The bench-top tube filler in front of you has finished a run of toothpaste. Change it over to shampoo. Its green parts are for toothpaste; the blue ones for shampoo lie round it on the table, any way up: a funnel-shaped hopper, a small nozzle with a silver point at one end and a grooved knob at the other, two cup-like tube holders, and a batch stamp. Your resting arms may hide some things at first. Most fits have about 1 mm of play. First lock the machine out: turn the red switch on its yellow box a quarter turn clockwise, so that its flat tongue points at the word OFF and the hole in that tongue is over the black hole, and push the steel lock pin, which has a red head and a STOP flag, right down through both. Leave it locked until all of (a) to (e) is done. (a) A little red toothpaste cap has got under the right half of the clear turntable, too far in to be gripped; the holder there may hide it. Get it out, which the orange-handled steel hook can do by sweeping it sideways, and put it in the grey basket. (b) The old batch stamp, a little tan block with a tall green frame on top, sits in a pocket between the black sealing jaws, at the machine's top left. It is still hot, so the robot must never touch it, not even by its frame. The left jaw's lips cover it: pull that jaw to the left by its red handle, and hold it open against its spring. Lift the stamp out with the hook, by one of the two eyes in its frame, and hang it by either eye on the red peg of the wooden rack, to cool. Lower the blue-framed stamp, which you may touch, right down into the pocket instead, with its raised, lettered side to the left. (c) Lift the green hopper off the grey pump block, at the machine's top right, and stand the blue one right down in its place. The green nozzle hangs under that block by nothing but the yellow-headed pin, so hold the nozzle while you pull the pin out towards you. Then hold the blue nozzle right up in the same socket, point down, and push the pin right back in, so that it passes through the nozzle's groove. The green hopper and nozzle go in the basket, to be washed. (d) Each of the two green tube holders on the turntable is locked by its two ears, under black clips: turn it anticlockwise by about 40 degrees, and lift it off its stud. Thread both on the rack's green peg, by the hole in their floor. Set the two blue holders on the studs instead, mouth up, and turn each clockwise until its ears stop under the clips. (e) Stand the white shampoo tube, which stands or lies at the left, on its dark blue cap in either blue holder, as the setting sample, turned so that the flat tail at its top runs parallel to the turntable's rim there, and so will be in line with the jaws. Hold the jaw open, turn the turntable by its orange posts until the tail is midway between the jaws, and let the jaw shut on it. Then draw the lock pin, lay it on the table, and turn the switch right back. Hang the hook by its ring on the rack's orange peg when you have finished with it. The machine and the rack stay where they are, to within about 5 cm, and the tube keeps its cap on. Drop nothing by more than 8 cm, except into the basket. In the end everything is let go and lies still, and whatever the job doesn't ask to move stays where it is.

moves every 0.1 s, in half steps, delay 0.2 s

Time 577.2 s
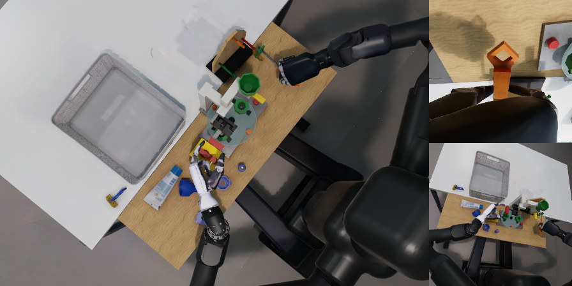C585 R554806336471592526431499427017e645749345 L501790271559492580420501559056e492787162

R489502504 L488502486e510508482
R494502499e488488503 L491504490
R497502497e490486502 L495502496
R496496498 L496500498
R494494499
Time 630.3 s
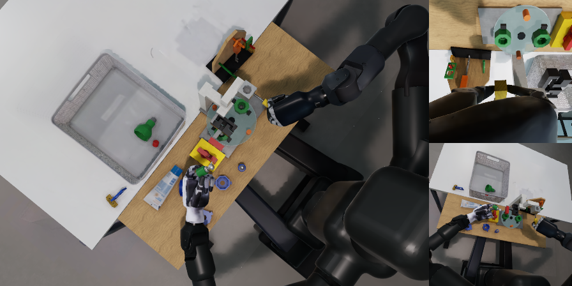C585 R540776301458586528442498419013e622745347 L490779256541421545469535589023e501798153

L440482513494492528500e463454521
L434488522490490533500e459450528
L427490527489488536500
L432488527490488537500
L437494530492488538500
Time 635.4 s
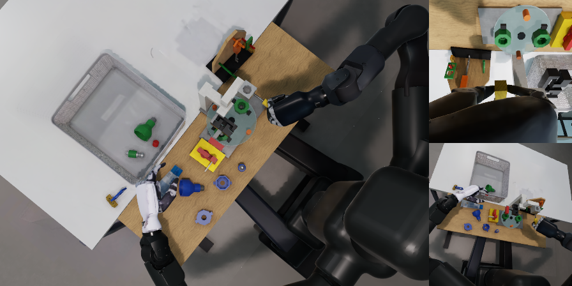C585 R540776301458586528442498419013e622745347 L473792255565540564445467577048e493785154

L539510484500508520500e517518481
L539512484500510520500e520522485
L548520486500510530500
L562522488501516533500
L558520486501516533500
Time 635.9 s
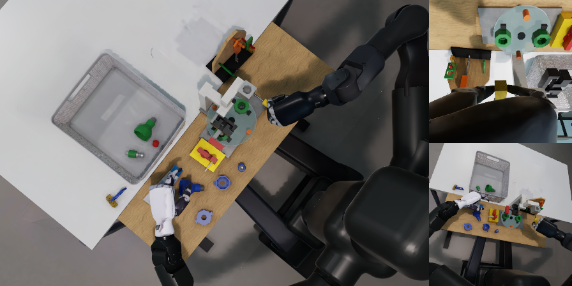C585 R540776301458586528442498419013e622745347 L483796251557558558461456581048e497787149

L549520486500516535500
L547520488500516535500
L543516492503516534500e509508493
L540514493503516534500
L537512496503516534500
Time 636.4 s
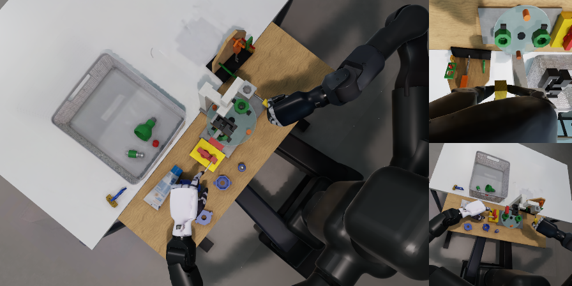C585 R540776301458586528442498419013e622745347 L496802249543575551489449585048e499788146

L538512499503518534500
L533512499500518535500
L530508502501518538500
L532508503502516536500
L532510503500516535500e484472506
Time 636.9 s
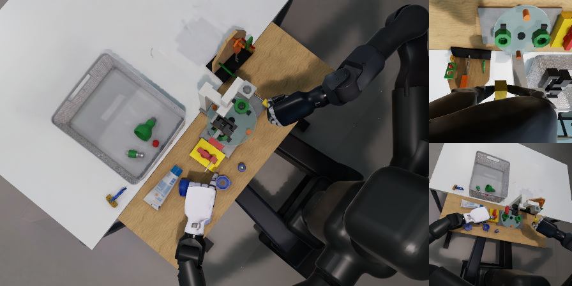C585 R540776301458586528442498419013e622745347 L503807249523585547518449584048e497785146

L533512505500516535500e481470509
L530512506501516538500
L530510511501514538500
L532512512500514535500e483484519
L539514515500514535500e481482524
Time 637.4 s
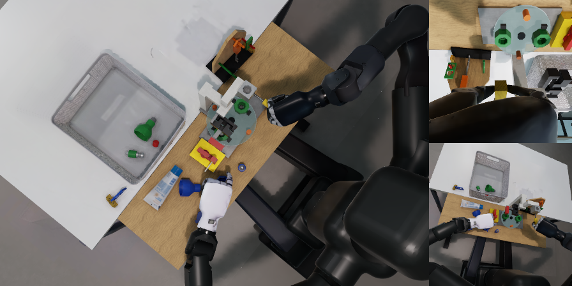C585 R540776301458586528442498419013e622745347 L509811250498589545544460581048e495782148

L538514514501514538500
L541516516499512537500
L545520517500512535500
L547518516500512530500e488506543
L542518514498510525500e486500542
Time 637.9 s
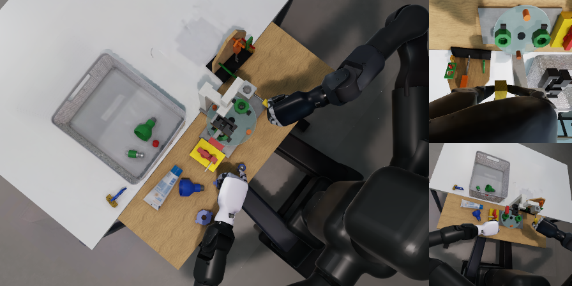C585 R540776301458586528442498419013e622745347 L517816254472584546562479576048e492783154

L534514512497510523500
L522506510499506513500
L519504506501504509500
L515508505499504513500
L520510504498506510500e491496527
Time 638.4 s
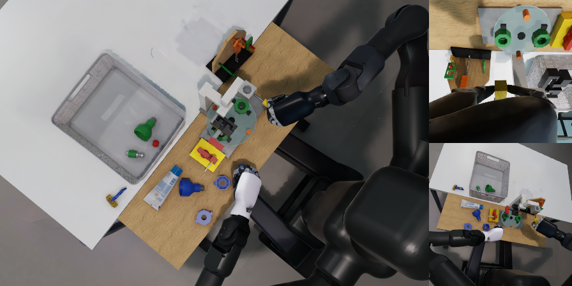C585 R540776301458586528442498419013e622745347 L522819257459578547567491574048e491785162

L521510507498506510500e490492528
L515508506499504513500
L517506507500504511500
L515506505499504506500
L511502500
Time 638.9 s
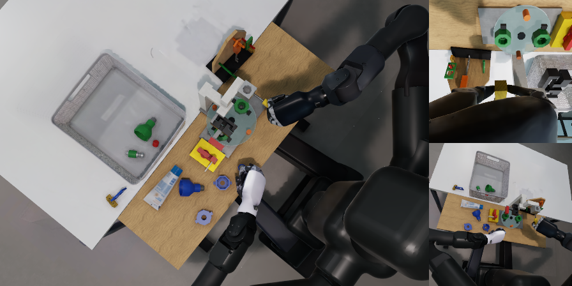C585 R540776301458586528442498419013e622745347 L525821258452574547569499572048e490786166

L505502498e495490507
Le495490507
hold
hold
hold
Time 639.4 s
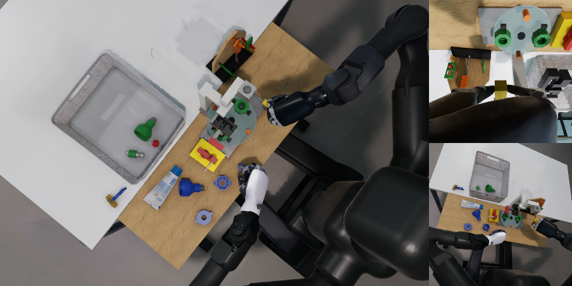C585 R540776301458586528442498419013e622745347 L527822258452574547570500571047e490786168

L493516506
L486532512
L481542514
L486544513
L494528508
L499514502
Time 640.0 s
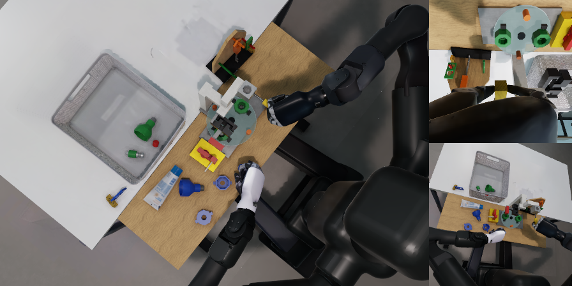C585 R540776301458586528442498419013e622745347 L524827261452573548571500571047e490787168

L502504501
L504502500498500499495
L504502500500500500495
L503502499500500500494
L502502501500500500494
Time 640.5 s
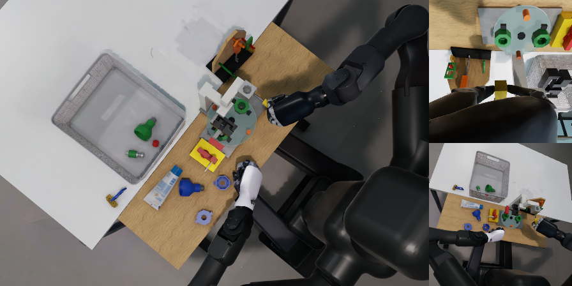C585 R540776301458586528442498419013e622745347 L523829261451573547570501571044e491788169

L500502500498498499494
L500500500501500498494
L500500500500500500494
L498500499500498500494
L498500499500500500494
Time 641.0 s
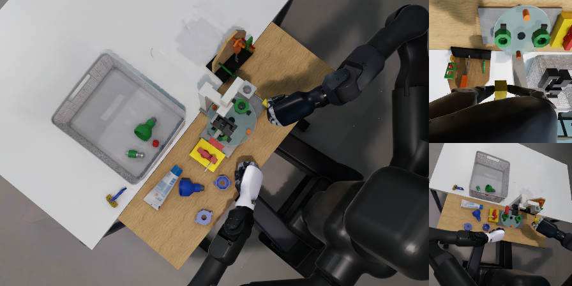C585 R540776301458586528442498419013e622745347 L524829262452574547570500571031e491788169

L500500500500500500494e497492503
L500500500500500500494
L500500500500500500494
L499498502500500500494
L500498500500500500495
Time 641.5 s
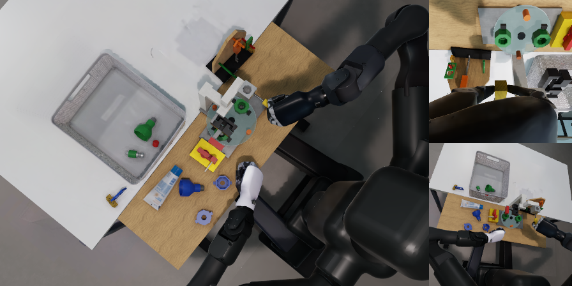C585 R540776301458586528442498419013e622745347 L524829261452574547570500571023e491788169

L500500500500500500495
L498484499500500500507
L496466500
L496456500
L495454502
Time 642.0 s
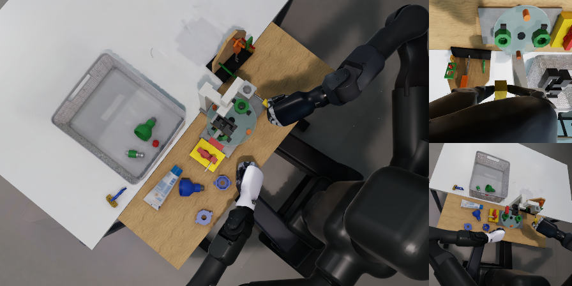C585 R540776301458586528442498419013e622745347 L524827261453575546570500571023e490787170

L497472503
L497486503
hold
hold
hold
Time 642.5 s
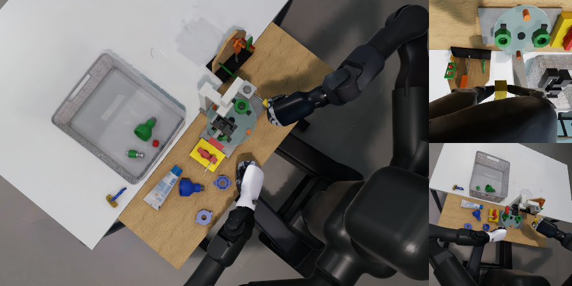C585 R540776301458586528442498419013e622745347 L524821262452574547570500571023e488784171

L526494511499494487500
L553488523501490472500
L551486524504494476500
L549488519503496473500
L550486520499492467500
L551484518499490462500
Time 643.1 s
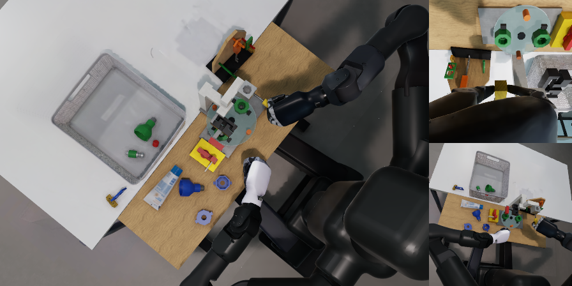C585 R540776301458586528442498419013e622745347 L531820265462582544564489576023e490788175

L547482516501492461500
L537488510500492461500
L528492506500490461500e528544490
L519494502499490462500e530544480
L517496496497490462500
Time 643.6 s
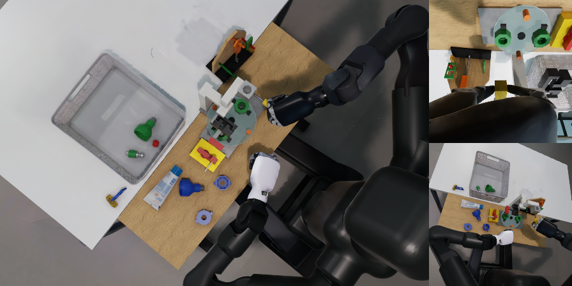C585 R540776301458586528442498419013e622745347 L541816267487591540551471581023e493795178

L511498494495490461500
L508496497495490461500
L503498497496488463500e531534474
L500500496496488463500e534538471
L504500495496490459500
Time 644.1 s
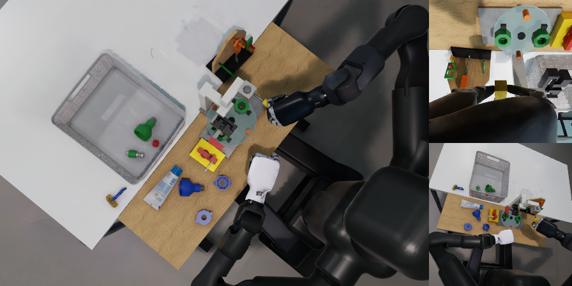C585 R540776301458586528442498419013e622745347 L544815266515592536533460586023e499801173

L505500498497490462500
L506498502497490462500
L507496503498490460500
L504496506497488462500e540536489
L503498508497488462500e543538490
